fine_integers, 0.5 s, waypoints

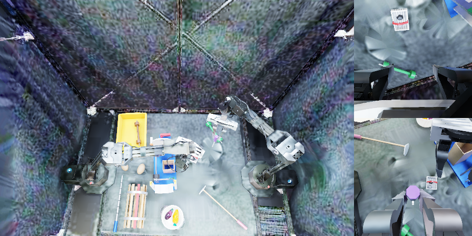R 160 -193 242, -57 21 -79, 37 93 -1, 16. L 144 -80 172, 36 -18 -91, 49 87 3, 64. Camera -225 -6 1236, 45 2 -89, 2 -100 -1
16015,-19306,24215,-4686,-24490,-1436,1576,14390,-8030,17172,7031,26386,-1129,6396

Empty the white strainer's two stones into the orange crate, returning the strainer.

15928,-19296,24007,-4657,-24425,-1367,0,11851,-9425,11584,6221,25965,-1313,6460
